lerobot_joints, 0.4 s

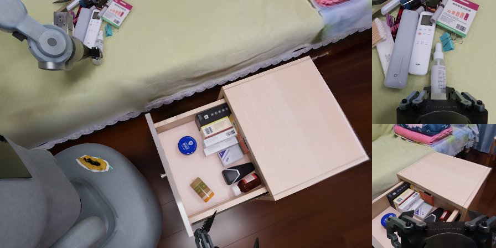R joints -112 77 71 137 19 -33 -38, 301 -318 493, 79 23 -57, 27 -96 -2, 103. L joints 157 26 -75 -116 -138 -35 -54, 347 377 309, 34 32 -88, 70 -72 0, 28. Camera 254 -193 1067, 20 21 -96, 74 -67 1
{"right_j1.pos": -112.3, "right_j2.pos": 77.3, "right_j3.pos": 70.8, "right_j4.pos": 136.7, "right_j5.pos": 18.8, "right_j6.pos": -32.7, "right_j7.pos": -37.9, "right_grip.pos": 100, "left_j1.pos": 156.9, "left_j2.pos": 25.7, "left_j3.pos": -75.0, "left_j4.pos": -116.3, "left_j5.pos": -138.3, "left_j6.pos": -35.0, "left_j7.pos": -54.3, "left_grip.pos": 27}

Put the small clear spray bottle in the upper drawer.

{"right_j1.pos": -112.3, "right_j2.pos": 77.3, "right_j3.pos": 70.8, "right_j4.pos": 136.7, "right_j5.pos": 18.8, "right_j6.pos": -32.7, "right_j7.pos": -37.9, "right_grip.pos": 100, "left_j1.pos": 144.9, "left_j2.pos": 15.5, "left_j3.pos": -70.8, "left_j4.pos": -126.2, "left_j5.pos": -127.8, "left_j6.pos": -17.6, "left_j7.pos": -58.3, "left_grip.pos": 0}
